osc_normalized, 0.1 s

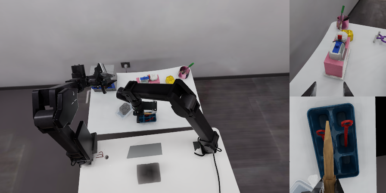R 223 16 82, -4 -15 -99, -99 13 2, 13. L 390 147 206, 30 -89 -35, -95 -32 0, 28. Camera -115 12 931, 46 -3 -89, -10 -100 -2

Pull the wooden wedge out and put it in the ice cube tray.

[0.000, 0.000, 0.000, 0.000, 0.000, 0.000, 1.00, 0.000, 0.000, 0.000, 0.000, 0.000, 0.000, 0.33]
